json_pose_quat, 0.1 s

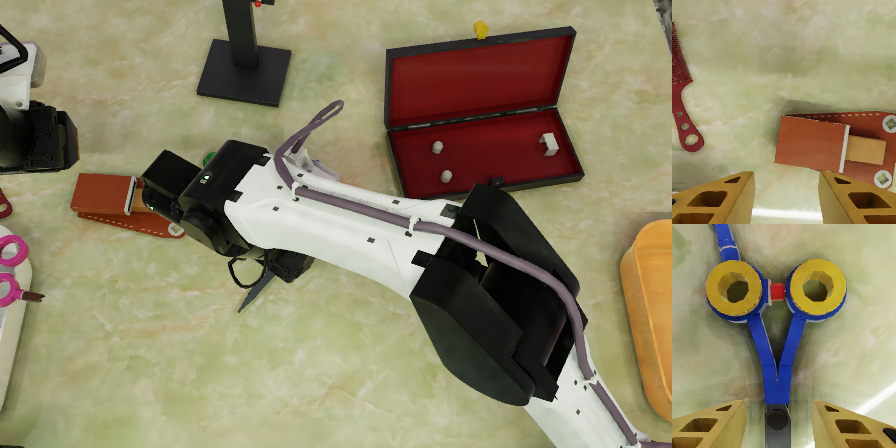R 295 30 32, 33 -25 -91, -59 -81 0, 33. L 356 298 141, 42 1 -91, 7 -100 2, 32. Camera 2 3 707, 42 -4 -91, -2 -100 4
{"right": {"position": [0.295, 0.030, 0.032], "rotation": [0.068, 0.929, -0.304, 0.200], "gripper": 0.033}, "left": {"position": [0.356, 0.298, 0.141], "rotation": [0.002, 0.976, 0.034, 0.215], "gripper": 0.032}}

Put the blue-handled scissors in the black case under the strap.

{"right": {"position": [0.303, 0.027, 0.015], "rotation": [0.072, 0.929, -0.306, 0.196], "gripper": 0.035}}
